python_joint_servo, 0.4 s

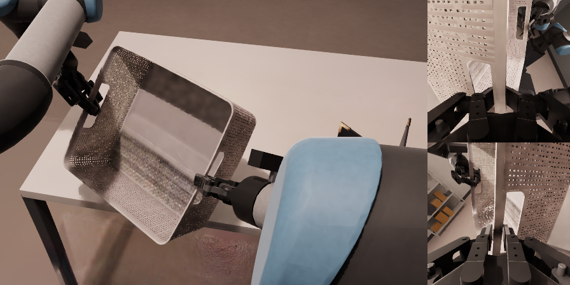R joints -177 -71 135 -210 -42 11, 483 96 221, 51 77 -38, 53 -63 -57, 16. L joints -166 -37 39 -43 -128 110, 637 387 218, -43 -74 -51, -81 8 58, 7. Camera -61 -50 811, 73 18 -66, 24 -97 0
right.servo_j([-3.084, -1.244, 2.358, -3.662, -0.734, 0.195])
right.gripper.move(0.016)
left.servo_j([-2.903, -0.641, 0.673, -0.745, -2.236, 1.920])
left.gripper.move(0.007)

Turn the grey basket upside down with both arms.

right.servo_j([-3.083, -1.248, 2.359, -3.656, -0.736, 0.193])
right.gripper.move(0.000)
left.servo_j([-2.902, -0.640, 0.672, -0.744, -2.238, 1.917])
left.gripper.move(0.000)
